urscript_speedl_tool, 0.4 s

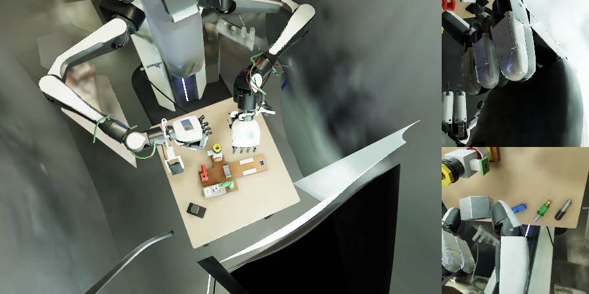R -78 1279 395, 15 89 43, -90 30 -31, 37, tips 43 104 67, 46 42 73, 22 75 5, 35 74 -9, 46 75 -28. L 47 1273 413, -67 74 8, 10 20 -97, 33, tips 38 -103 73, 39 -44 75, 22 -73 14, 36 -74 -2, 51 -73 -16. Camera 1452, 0 96 28, 100 0 0

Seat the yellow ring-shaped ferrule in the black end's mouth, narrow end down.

speedl(in_tool([0.025, -0.037, -0.016, -0.10, -0.55, 0.19]), a=5) # right
rq_move(196) # right
set_thumb([0.000, 0.000, 0.000]) # right
set_index([0.000, 0.000, 0.000]) # right
set_middle([0.000, 0.000, 0.000]) # right
set_ring([0.000, 0.000, 0.000]) # right
set_little([0.000, 0.000, 0.000]) # right
speedl(in_tool([0.116, -0.005, 0.008, 0.24, -0.31, -0.06]), a=5) # left
rq_move(148) # left
set_thumb([0.000, 0.000, 0.000]) # left
set_index([0.000, 0.000, 0.000]) # left
set_middle([0.000, 0.000, 0.000]) # left
set_ring([0.000, 0.000, 0.000]) # left
set_little([0.000, 0.000, 0.000]) # left
